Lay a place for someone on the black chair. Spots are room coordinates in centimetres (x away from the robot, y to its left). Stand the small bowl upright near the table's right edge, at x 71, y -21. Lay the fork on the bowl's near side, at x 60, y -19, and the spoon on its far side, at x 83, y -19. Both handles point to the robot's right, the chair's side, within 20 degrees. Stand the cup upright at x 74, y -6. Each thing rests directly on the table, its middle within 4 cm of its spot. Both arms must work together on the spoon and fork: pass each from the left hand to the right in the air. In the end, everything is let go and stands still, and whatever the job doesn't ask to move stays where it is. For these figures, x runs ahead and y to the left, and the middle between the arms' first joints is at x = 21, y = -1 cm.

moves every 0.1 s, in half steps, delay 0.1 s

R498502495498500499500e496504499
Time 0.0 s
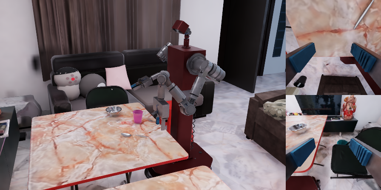C520 R478678794412537469467500594074e607642833 L528678604500600501467499594075e571648602

R493510478489502494500e488518493
R485520458481504489500e474536489
R479528435473504486500e459550483
R473532416466502481500e445560480
R469534397464502476500e428568476
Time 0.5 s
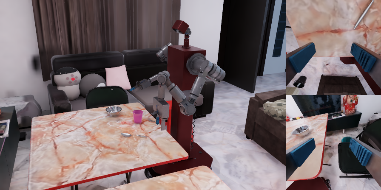C520 R475683784415540465471519594074e600650831 L528678604500600501467499594075e571648602

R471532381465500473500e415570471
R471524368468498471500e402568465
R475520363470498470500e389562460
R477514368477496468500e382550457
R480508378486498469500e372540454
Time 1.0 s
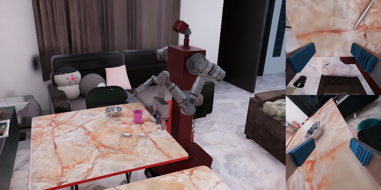C520 R468693751429551452483553583074e575667823 L528678604500600501467499594075e571648602

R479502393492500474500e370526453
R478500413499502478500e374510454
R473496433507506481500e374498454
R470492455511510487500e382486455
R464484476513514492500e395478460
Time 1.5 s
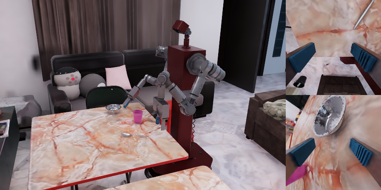C520 R462695729441566454500557582074e541671812 L528678604500600501467499594075e571648602

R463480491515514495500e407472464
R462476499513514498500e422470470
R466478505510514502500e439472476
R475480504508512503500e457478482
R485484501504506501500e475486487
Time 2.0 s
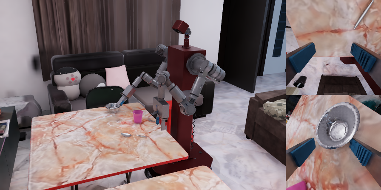C520 R453691729438573472515546587074e520665805 L528678604500600501467499594075e571648602

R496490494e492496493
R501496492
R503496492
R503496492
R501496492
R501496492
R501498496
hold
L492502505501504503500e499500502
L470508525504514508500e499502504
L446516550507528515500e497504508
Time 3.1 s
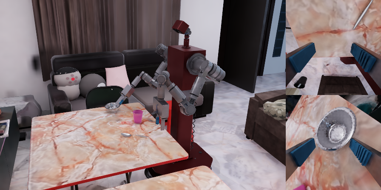C520 R452690730437574474516545588074e517664804 L526678605498600501470498595075e571648602

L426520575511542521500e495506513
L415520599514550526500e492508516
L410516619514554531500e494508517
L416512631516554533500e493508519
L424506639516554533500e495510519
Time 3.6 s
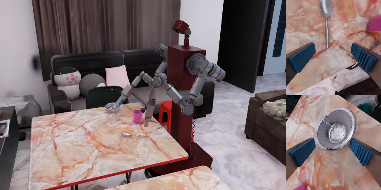C520 R452690730437574474516545588074e517664804 L504682630478596518516486598075e569649606

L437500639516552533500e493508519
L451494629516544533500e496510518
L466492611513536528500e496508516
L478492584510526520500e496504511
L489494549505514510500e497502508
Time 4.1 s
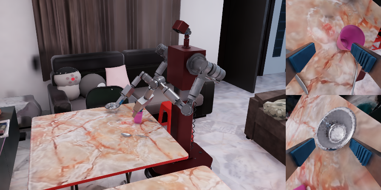C520 R452690730437574474516545588074e517664804 L490681663464583542559486579075e568651610

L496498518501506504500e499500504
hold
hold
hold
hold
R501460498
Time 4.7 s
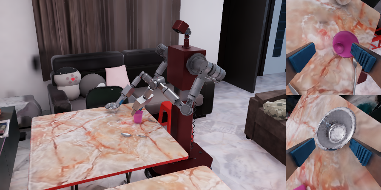C520 R452690730437574474516545588074e517663803 L489681668463581545563486576075e567652611

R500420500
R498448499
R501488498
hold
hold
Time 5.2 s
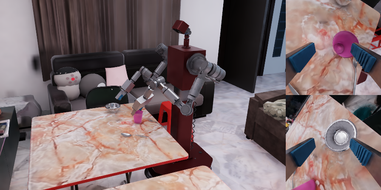C520 R451679730437573474516546587074e513661799 L489681668463581545563486576075e567652611

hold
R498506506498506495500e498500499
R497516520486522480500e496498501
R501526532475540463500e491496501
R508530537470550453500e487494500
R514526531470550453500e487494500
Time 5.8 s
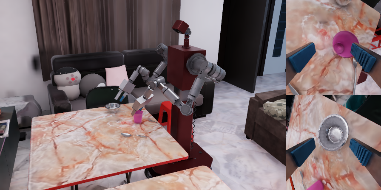C520 R452684735447582476544550574074e512660799 L489681668463581545563486576075e567652611

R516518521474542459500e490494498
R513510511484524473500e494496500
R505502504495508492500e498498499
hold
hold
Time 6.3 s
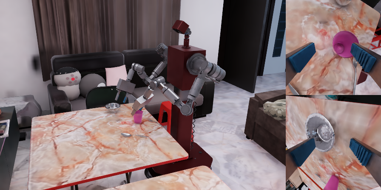C520 R455688739463589474573545551074e510659799 L489681668463581545563486576075e567652611

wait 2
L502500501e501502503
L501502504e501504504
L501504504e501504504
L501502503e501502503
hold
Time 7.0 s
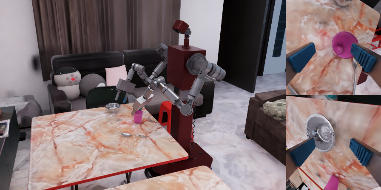C520 R455688739463589474573545551074e510659799 L489681669463581545563487576075e567652612

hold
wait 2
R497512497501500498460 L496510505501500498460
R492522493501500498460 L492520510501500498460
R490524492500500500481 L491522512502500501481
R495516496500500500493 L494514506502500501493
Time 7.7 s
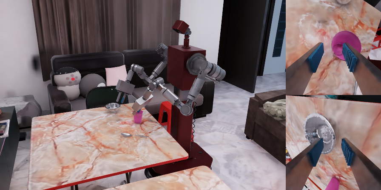C520 R453690738463589475574545551037e510659799 L488684670463581546563486576038e567653613

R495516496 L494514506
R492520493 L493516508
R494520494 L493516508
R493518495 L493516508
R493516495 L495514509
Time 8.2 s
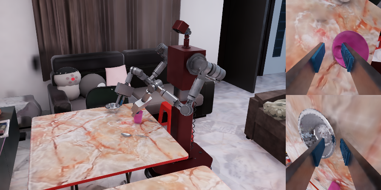C520 R452695736463589475574545551033e511660800 L486689672463581546563485576034e568654615

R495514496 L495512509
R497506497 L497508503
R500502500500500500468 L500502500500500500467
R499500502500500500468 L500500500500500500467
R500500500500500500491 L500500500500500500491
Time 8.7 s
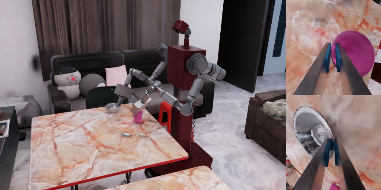C520 R451697736463590475574545551009e512660800 L485691673463581546563485576009e567654616

R500500500500500500492 L500500500500500500494
R500500500500500500492 L500500500500500500494
L500500500500500500494
R500470500 L500470500
R500440500 L500440500
R499460497 L497460501
R499490497 L500490500
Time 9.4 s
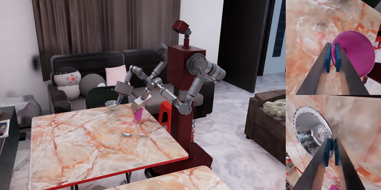C520 R451691736463589475573545551009e509658798 L485684673463581546563486576008e565652615

hold
hold
hold
L494502504500498500494e496498505
L474502512501492498494e483492511
L454504522501488496494e470480519
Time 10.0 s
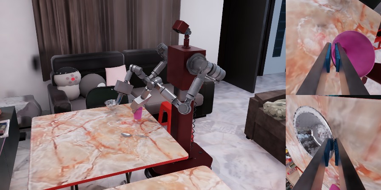C520 R450690736463589475573545551009e509658798 L484684674463581545562485577008e564651616

L434502529503484497494e459472526
L422502533503480499494e452464532
L418500532500480500494e450456537
L418496532498480499494e449450541
L420494526497480501494e453448542
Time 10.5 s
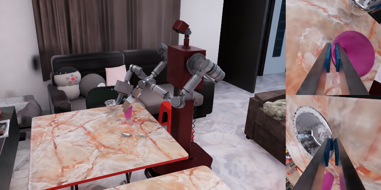C520 R450690736463589475573545551009e509658798 L465685681458582540547482587008e553643624

L429492521497482503494e463452538
L441490515496484505494e469458533
L454488509496488505494e479466524
L473492503499494504494e488478517
L490496503e496494505
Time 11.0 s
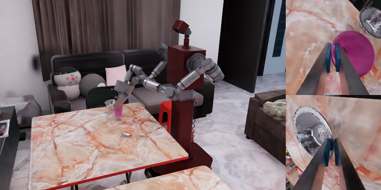C520 R450690736463589475573545551009e509658798 L449683686450581531534486593008e544632633

hold
hold
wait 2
R503502503500486500492
R505502504500472500492
R504502506500472500492
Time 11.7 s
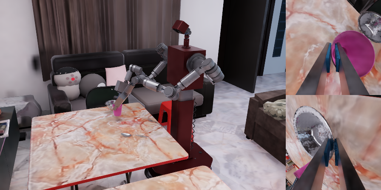C520 R452690735466590472569544557009e508658799 L449683686450581531534486593008e544631633

R504504506498472499492
R504504506498470499492
R504502506500470500492
R505510508500484500492 L499510497
R509520510 L496520499
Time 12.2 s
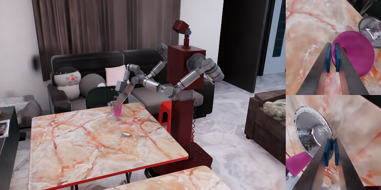C520 R453691737474589463552545573009e507658806 L449683686449581531534486593008e544631633

R510524512 L496522499499500497494
R509524512 L496524499
R505516508 L497518501
R503512503 L500510500
R502512501 L500510500
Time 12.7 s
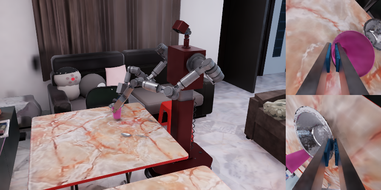C520 R455697739475589463552545573009e510660810 L448688685450581530533486593008e543631635

R500506500500500500524 L500508500500500500526
R500502500500500500524 L500502500500500500526
R500500500499500502509 L500500500500500500509
hold
R507478511 L513478492
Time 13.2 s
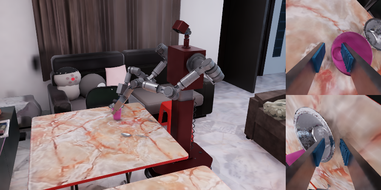C520 R455698739474589462552545573032e511660810 L448690685450581530533486593033e544632634

R511454521 L527458484
R515448523 L530456481
R516448521 L529458479
R509472512 L517478487
R501494503 L504496495e504508501
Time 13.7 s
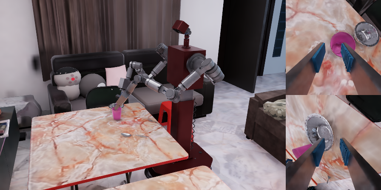C520 R458687744474589463551546573032e509659811 L454679682450581531534486593033e545633628

Le504508508
hold
hold
hold
L508504501498502499500e502506501
L528516504495506496500e508514503
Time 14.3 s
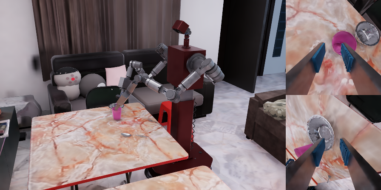C520 R458686744474589462551546573032e508659811 L454679682450581530533486593033e546635628

L555530507490512492500e513526505
L578540507485518488500e521536507
L598544506481522487500e526542510
L613544500480524484500e533548510
L624544494478526484500e538550512
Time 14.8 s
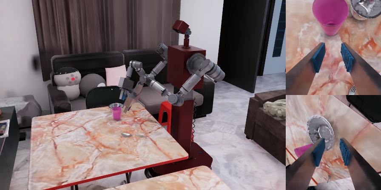C520 R458686744474589462551546573032e508659811 L474688684463589526547494588033e551643630

L627536489480528484500e542552513
L628528482483526483500e544550514
L621522476483522483500e546546514
L612518473484522486500e544542514
L599510472488518487500e543536511
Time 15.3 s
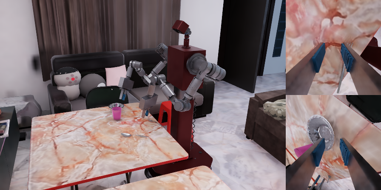C520 R458686744474589462551546573032e508659811 L508696679482597516567500574033e562655633

L582506474491514490500e536528511
L561504479494510494500e530522506
L536502488498506495500e518512504
L513500494e506504502
L503500499
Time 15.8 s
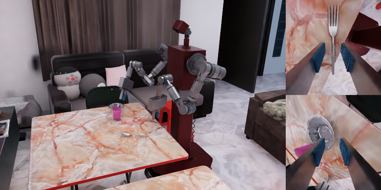C520 R458686744474589462551546573032e508659811 L524697674490599511575500567033e570662635

hold
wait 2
L501514498
L503524497
L503526497498502499500
L503524499
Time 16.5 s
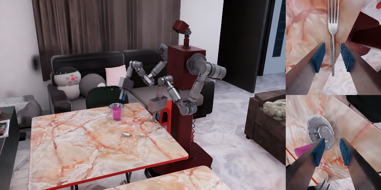C520 R458686744474589462551546573032e508659811 L525700674491599511575500566033e572663634

L503520499e518512509
L501518496e519512513
L501514498
L500512500
L500508500500502500468
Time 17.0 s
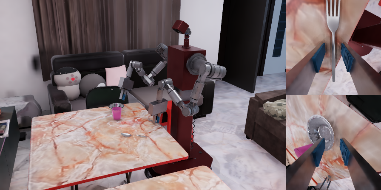C520 R458686744474589462551546573032e508659811 L525705673491599510575500566033e575665635

L500502500500502500468
L500500500500500500492
hold
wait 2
L500470500
L500440500
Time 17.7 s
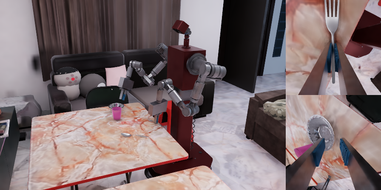C520 R458686744474589462551546573032e508659811 L526705673491599510576500565006e575665635

L497460501e484492520
L499490502e498500512
hold
hold
hold
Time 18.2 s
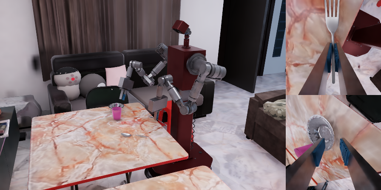C520 R458686744474589462551546573032e508659811 L525698673491599510576500565006e572663638

L500500500e500500500
L496500499500494500496e498498499
L492502497499488497496e494496498
L489502496499486497496e489494496
L486502497499480497496e489492496
L482502496499476497496e485490495
L479502493499472497496e483488494
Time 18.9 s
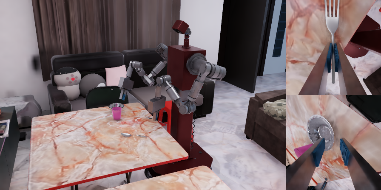C520 R458686744474589462551546573032e508659811 L523699672492599508565499576005e570662637

L477502492497466497496e481486495
L476500491497464497496e477482494
L474500490497462497496e477482492
L472500490497458497496e475480493
L469500487497454497496e475478493
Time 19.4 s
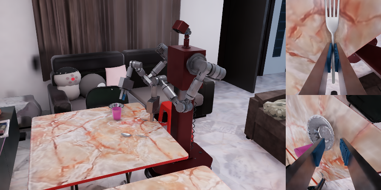C520 R458686744474589462551546573032e508659811 L517700669494600503535500594005e564657635

L469500485497452497496e476476491
L469498485496450499496e476476491
L468496484498448499496e476474491
L466496481498446499496e476472491
L467494480496444501496e475472493
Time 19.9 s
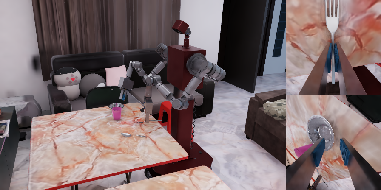C520 R458686744474589462551546573032e508659811 L508699665496600497486502599005e557651633

L469494480496444501496e475470493
L469492480497444501496e477470494
L470492478497444501496e477470494
L470490478497446501496e479468494
L471490479497446501496e479468494
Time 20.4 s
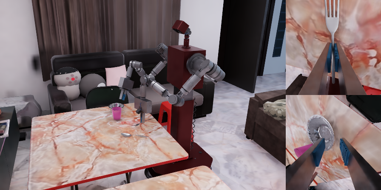C520 R458686744474589462551546573032e508659811 L500698659498600492435505576005e551643631

L473488480499446504496e481470495
L473488480499448504496e483472494
L475490480499450502496e482470496
L477488481499454504496e484472496
L478488484499458504496e486474497
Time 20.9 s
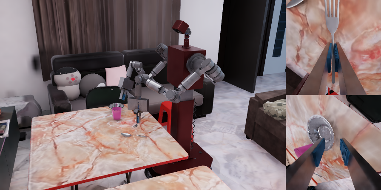C520 R458686744474589462551546573032e508659811 L493695654500600491406504535005e546635630

L482488485499460502496e487476500
L484488486499464502496e489478500
L485490488499470504496e492480499
L489492490499474502496e492484497
L491492490499480502496e494486500
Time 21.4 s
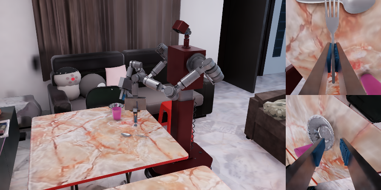C520 R458686744474589462551546573032e508659811 L489692650501599490400501501005e543629630

L493494495499486502496e496492501
L496498499500492500496e497494501
Le498498499
hold
hold
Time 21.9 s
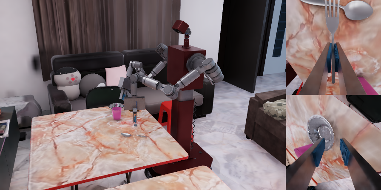C520 R458686744474589462551546573032e508659811 L487692649502599490400501491005e542627630

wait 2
R500502494499500497500e497498497
R506502472496502494500e494496487
R514504443491506488500e490492475
R522504416487508483500e485486465
R529502398487512478500e482482455
R538502384485514476500e483478447
